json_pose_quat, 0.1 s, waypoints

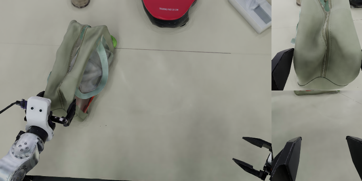R 222 -248 96, 40 88 -26, 91 -42 -1, 55. L 312 220 141, 88 -20 -43, -20 -98 4, 78. Camera 86 10 953, 30 2 -95, 7 -100 0
{"right": {"position": [0.222, -0.248, 0.096], "rotation": [0.329, -0.670, -0.426, -0.511], "gripper": 0.055}, "left": {"position": [0.312, 0.220, 0.141], "rotation": [0.072, 0.844, -0.073, 0.527], "gripper": 0.078}}

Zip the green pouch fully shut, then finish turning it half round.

{"right": {"position": [0.218, -0.250, 0.093], "rotation": [0.330, -0.675, -0.426, -0.504], "gripper": 0.056}, "left": {"position": [0.328, 0.244, 0.139], "rotation": [-0.001, 0.849, 0.020, 0.527], "gripper": 0.038}}
